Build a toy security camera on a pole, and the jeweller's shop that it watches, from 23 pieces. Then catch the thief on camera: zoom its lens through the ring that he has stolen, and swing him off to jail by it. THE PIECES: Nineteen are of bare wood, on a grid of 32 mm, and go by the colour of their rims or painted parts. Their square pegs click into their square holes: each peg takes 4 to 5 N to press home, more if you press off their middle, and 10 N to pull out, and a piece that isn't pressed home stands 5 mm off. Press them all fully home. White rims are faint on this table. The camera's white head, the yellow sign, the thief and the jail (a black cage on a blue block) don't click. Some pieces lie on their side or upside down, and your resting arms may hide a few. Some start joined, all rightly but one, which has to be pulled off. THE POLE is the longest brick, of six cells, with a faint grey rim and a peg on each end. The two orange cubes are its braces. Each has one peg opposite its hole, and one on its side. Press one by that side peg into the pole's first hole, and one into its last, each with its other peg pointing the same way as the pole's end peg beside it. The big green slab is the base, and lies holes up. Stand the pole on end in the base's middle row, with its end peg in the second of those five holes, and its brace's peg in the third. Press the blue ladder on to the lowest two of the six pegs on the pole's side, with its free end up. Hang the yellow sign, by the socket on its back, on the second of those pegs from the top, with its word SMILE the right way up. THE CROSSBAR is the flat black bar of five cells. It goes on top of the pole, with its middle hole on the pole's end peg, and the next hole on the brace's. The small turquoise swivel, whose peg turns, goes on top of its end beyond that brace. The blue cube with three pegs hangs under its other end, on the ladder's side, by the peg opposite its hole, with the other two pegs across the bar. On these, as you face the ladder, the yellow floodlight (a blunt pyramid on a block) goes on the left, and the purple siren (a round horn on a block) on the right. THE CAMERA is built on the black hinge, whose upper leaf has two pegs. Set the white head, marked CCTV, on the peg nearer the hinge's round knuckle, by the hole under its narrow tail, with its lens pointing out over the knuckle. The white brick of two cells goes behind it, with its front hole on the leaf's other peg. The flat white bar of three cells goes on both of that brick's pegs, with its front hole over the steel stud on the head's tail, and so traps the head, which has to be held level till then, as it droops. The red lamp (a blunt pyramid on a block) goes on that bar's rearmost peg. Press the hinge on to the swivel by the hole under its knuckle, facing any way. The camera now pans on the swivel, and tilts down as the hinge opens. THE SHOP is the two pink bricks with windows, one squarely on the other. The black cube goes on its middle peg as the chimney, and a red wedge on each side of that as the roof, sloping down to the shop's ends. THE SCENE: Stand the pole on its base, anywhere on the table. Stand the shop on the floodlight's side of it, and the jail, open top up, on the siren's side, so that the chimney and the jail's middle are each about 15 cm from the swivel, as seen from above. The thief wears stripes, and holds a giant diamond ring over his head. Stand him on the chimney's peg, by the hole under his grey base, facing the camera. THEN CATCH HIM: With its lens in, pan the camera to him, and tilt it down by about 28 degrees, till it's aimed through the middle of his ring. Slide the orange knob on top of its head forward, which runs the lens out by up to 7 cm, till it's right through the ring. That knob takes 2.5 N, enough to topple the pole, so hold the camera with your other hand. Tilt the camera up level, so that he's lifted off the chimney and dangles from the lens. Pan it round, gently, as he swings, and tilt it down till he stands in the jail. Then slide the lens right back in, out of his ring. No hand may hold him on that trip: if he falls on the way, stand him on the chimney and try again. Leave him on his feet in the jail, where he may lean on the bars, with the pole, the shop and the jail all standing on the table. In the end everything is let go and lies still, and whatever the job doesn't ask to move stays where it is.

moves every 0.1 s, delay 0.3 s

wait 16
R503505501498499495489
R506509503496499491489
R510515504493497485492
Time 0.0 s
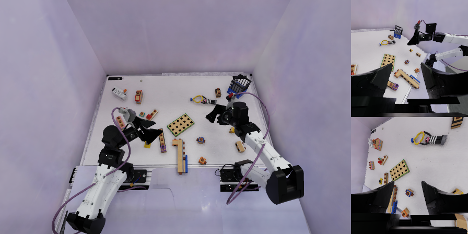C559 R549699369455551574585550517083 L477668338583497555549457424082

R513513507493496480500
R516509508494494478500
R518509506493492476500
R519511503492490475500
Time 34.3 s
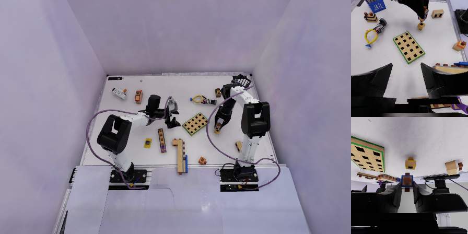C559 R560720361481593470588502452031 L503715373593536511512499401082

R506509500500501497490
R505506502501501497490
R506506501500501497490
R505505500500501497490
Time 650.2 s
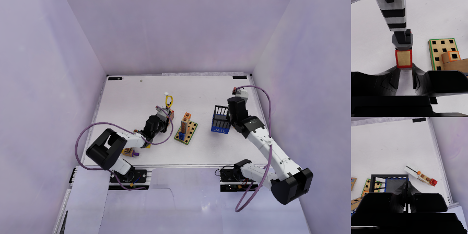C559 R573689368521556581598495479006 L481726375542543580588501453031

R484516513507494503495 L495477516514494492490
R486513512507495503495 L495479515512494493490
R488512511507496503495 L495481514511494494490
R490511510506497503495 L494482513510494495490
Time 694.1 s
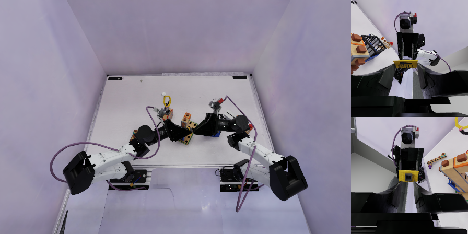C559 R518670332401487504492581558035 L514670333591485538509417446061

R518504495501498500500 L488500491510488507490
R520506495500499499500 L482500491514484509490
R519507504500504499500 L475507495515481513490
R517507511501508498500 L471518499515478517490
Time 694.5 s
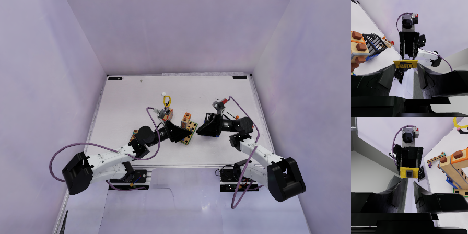C559 R523670331401487502491580560035 L514670332591486540512417445061

R511505515507511498500 L468528504514477521490
R506503515512512497500 L466536506513477524490
R503504515516513496500 L467544510513477526490
R503504519518514495500 L470548513513477528490
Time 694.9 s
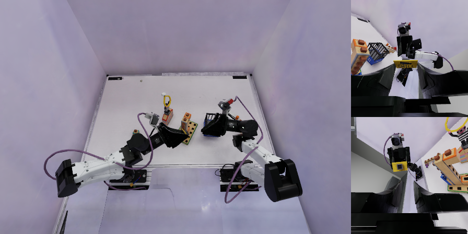C559 R528671333401488507495578562035 L507664326585482549522427435061

R503505521520515494500 L482553518512478529490
R504506522521515493500 L493554521512479529490
R505511521523515492500 L500555523513480529490
R506517521524514492500 L503552521513481528490
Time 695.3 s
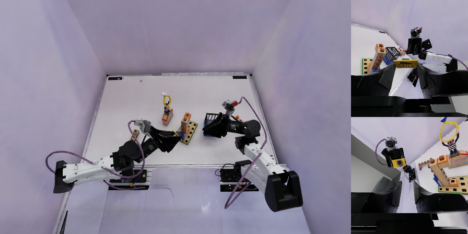C559 R530672334401489513503566575035 L499666326577485562543440433061

R507524520524513491500 L500543518514483524490
R507530519522512490500 L497533515514484520490
R508535517519511490500 L493529512513485518490
R508535516518511490500 L491524510513486516490
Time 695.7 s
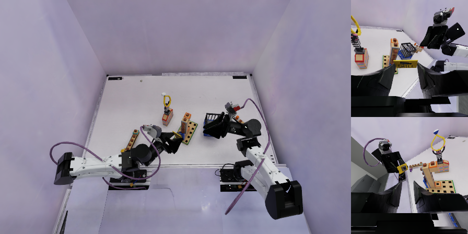C559 R531674337403491521514546588035 L501681331567499574569463438061

R508532515516510490500 L490523509511487515490
R508530514514509491500 L489524509510488514490
R508527512512508491500 L491520513508490512490
R507526511510508492500 L494517515507492510490
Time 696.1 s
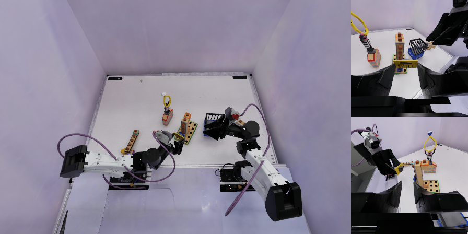C559 R532681340404494526524525594035 L502689334557502582581484444061

R506521509507507494500 L494512513505495507490
R505517508505506495500 L496508514504496505490
R504515506503504496500 L496505515502497503490
R504514505501504497500 L498505514502498502490
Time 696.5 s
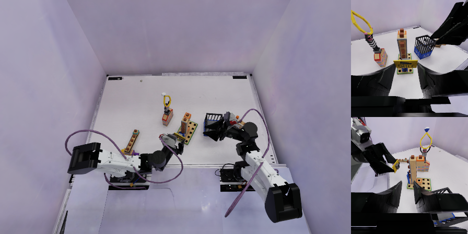C559 R533687342405497531531510595035 L503694336550503587587497450061

R504514504501504497500 L500504513
R503512504500503498500 L501501508
R503512504500503498500 L503499508
R503512504499503498500 L504498508
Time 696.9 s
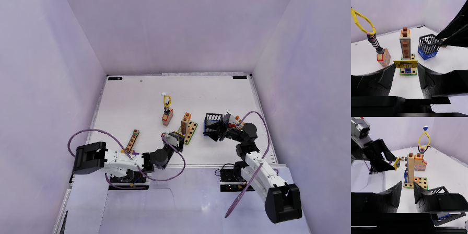C559 R534689343406498533533504594035 L502696340546503589589501454061

R504513504499503497500 L505499510
R503511504499503498500 L504499508
R503511504498503498500 L503499505
R503509504498503499500 L502499502
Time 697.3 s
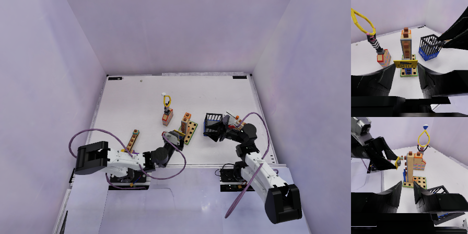C559 R534691343406499534534501594035 L502697342545502589589501455061

R503509503497503499500 L502498502
R502509503497503499500 L501499502
R502509503497503499500 L501499503
R502509503497502499500 L501499502
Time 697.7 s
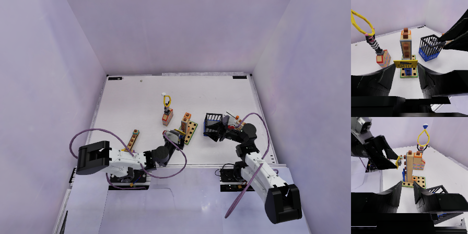C559 R535691343406499534534499594035 L503697343546502589589501454061

R502509502497502499500 L501499502
R502508502497502499500 L501499503
R502508502497502500500 L500499503
R502508502497502500500 L500499503
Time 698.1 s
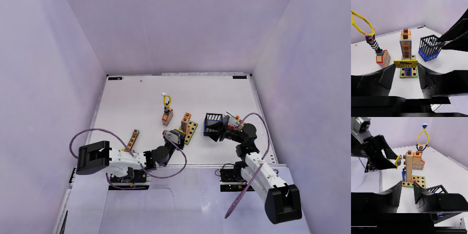C559 R535691344406499535535499594035 L503697343546502589589501454061

R502508502497502500500 L500500502
R502507502497502500500 L500500502
R502506502498502500500 L500500502
R502506502497502500500 L500500502
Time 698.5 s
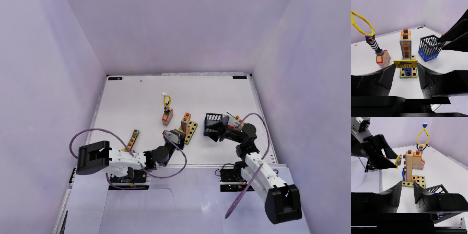C559 R535692343406500535535499594035 L503696343546502589589501454061

R502506502497502500500 L500500502
R502506502497502500500 L500500502
R502506502497502500500
R502507502497502500500
R501506502
R501505502 L499502500
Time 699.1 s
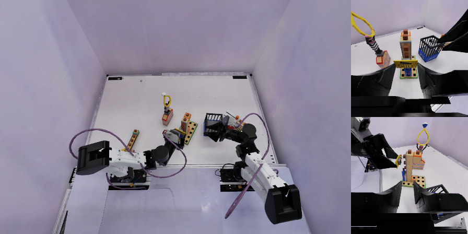C559 R535692343406500535535499594035 L503696344546502589589501454061

R501504502 L499502500
R501503502 L499502500
R500503501 L499502500
R500504501 L499502500
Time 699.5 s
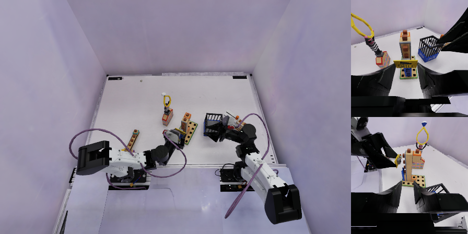C559 R535692344407500536536500593035 L504696344547501588588501453061

R500504501 L500502502
R500504501 L503503506
R500503501 L504503508
R500503501 L504501506
R500503501 L505496503
R500503501 L505492500
R500503501 L504492500
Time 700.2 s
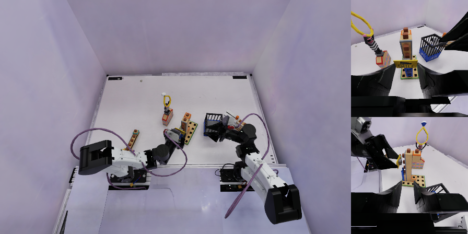C559 R535692344407500536536500593035 L503698345546503589589503454061

R500503501 L503492501
R500502500 L503493501
L503493501
L503493500
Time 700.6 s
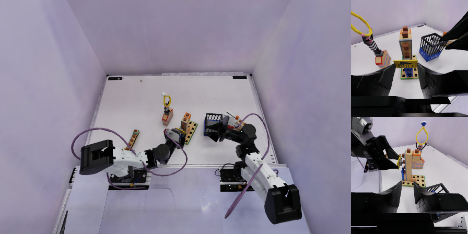C559 R535693344407500536536500593035 L504699346547503588588503453061

L503493500
L503493500
L503493500
L503493500
L503493501
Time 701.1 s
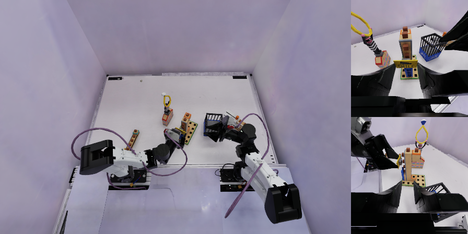C559 R535693344407501537537501593035 L504698346547503588588503453061

L503493500
L502495500
L501497500
L501497500
L501497500
L501497500
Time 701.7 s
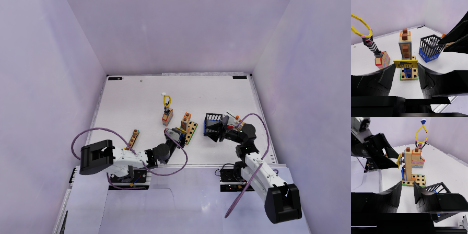C559 R535693344407501537537502593035 L504697346547502588588502453061

L501497500
L501497500
L501498500
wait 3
L501499502
L502499503
L503499505
L503500506
L503501507
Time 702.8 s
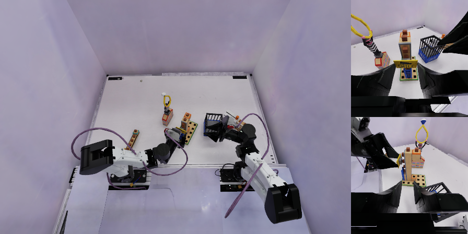C559 R535693344407501537537502593035 L505697346547502588588502453061

L504501506
L504501507
L504501507
L503501505
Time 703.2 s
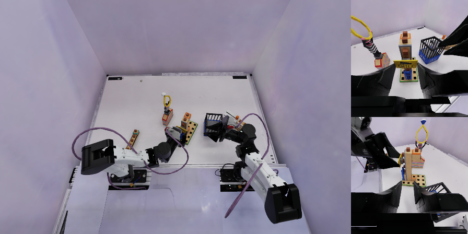C559 R535693344407501537537502593035 L505696348546502589589502454061

L502501503
hold
hold
hold
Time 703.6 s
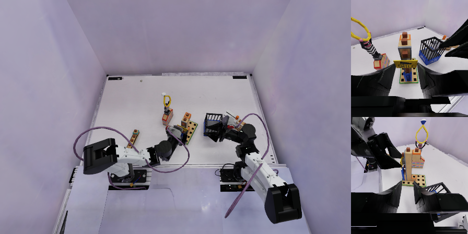C559 R535693344407501537537502593035 L506697349546502589589502454061

L500500500500500501521
L500500500500500501521
L500500500500500501520
hold
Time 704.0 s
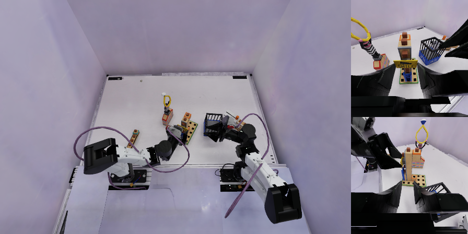C559 R535693344407501537537502593035 L507697350547502588588502453061

L499502500
L499502500
L499502500
L495503495499499502500
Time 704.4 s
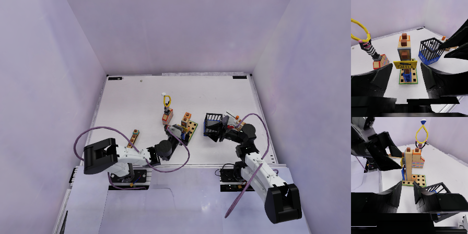C559 R535693344407501537537502593035 L507696350547501588588501453081

L491504491499498502500
L487505486499497503500
L482505482499496503500
L479507477499496504500
L475513476499496506500
L474517479499497509500
L474518482498498511500
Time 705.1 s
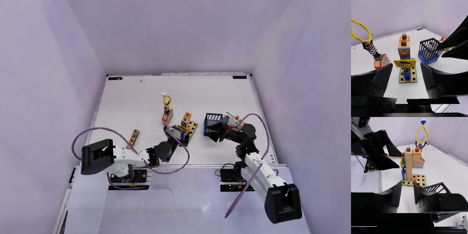C559 R535693344407501537537502593035 L506694347546501589589501454081

L477518491498499515500
L480519498497500517500
L477521507496499521490
L474522514494498524490
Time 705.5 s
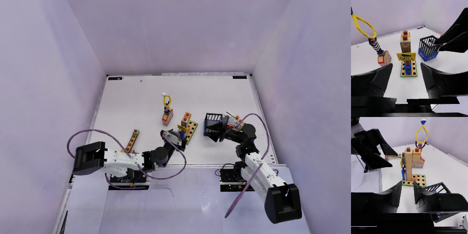C559 R535693344407501537537502593035 L502694341546502589589503454081

L469516519493497523493
L468512518492497522500
L465513513490497522500
L462516510489497523500
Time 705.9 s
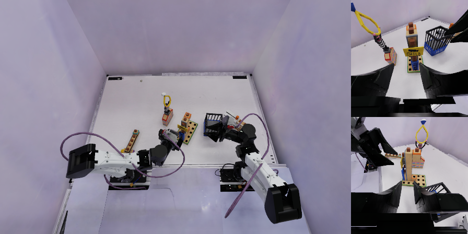C559 R535693344407501537537502593035 L497697343544510589588513455072

L458516506487497522500
L455516503486497521500
L452515497485497520500
L450515493484496519500
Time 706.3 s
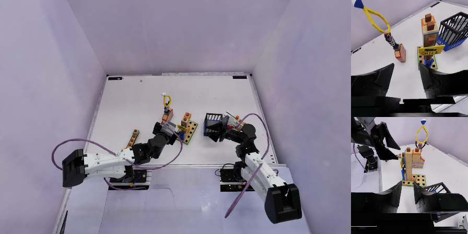C559 R535693344407501537537502593035 L486697350535525590588525459072

L449515488483496518500
L447515484482496517500
L460514485485498514500
L460515482484498513500
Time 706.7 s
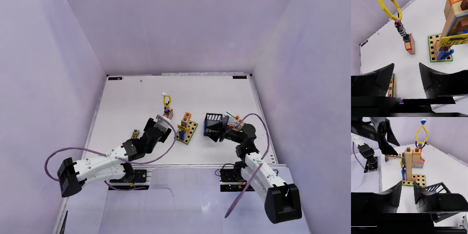C559 R535693344407501537537502593035 L475697352527538589586532460072

L459517481481497513500
L465515484484497511500
L464515486481495509500
L466517486479495508500
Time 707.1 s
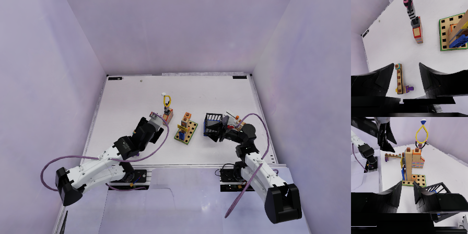C559 R535693344407501537537502593035 L461699350516554583584537460072

L461517487475493506500
L462517486474492505500
L465517482473493502500
L469515480474493500500
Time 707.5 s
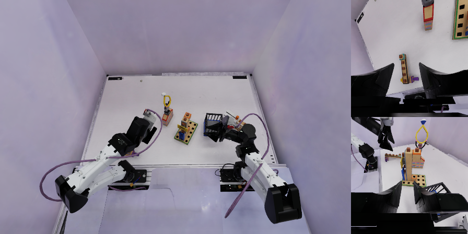C559 R535693344407501537537502593035 L449701348505567574585536461072

L472512478476493496500
L475508477478492494500
L479507476480493492500
L484506475480493491500
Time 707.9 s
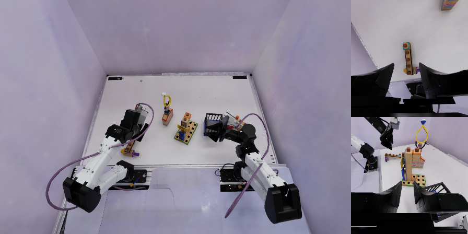C559 R535693344407501537537502593035 L437705347495583556590528466072

L489507475482495490500
L493506476483495489500
L497514479485496489500
L500519482488497490500
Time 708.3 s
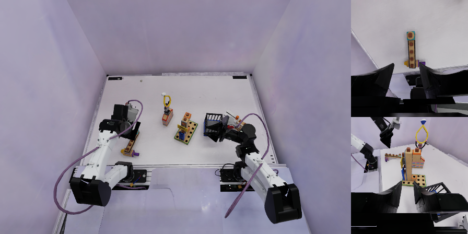C559 R535693344407501537537502593035 L429706344495590543595518473072

L504518485491500493500
L505520486492501495500
L506522487493502496500
L504524488493501497500
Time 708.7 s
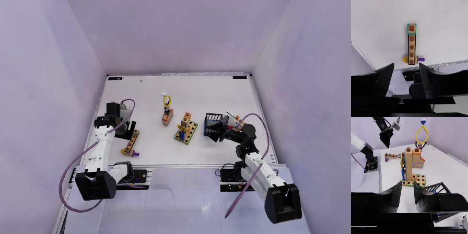C559 R535693344407501537537502593035 L425708341501595532598506480072

L503523490495500498500
L503519491495500498500
L503518491496500499500
L503518491496500499500
